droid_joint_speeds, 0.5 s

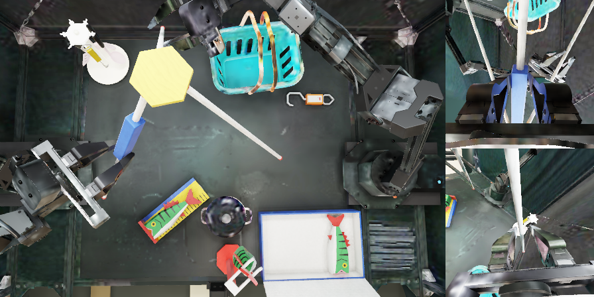R joints -38 31 -44 50 63 -94, 264 109 353, -21 87 -44, 73 45 52, 30. L joints -34 -35 29 67 76 -77, 37 163 398, 60 -72 -35, 76 65 -1, 20. Camera -1 3 888, 9 -1 -100, 0 -100 1

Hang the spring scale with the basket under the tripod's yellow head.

[-0.03, -0.06, 0.06, 0.02, 0.03, -0.02, 0.50, 0.00, 0.00, 0.00, 0.01, 0.00, 0.00, 1.00]
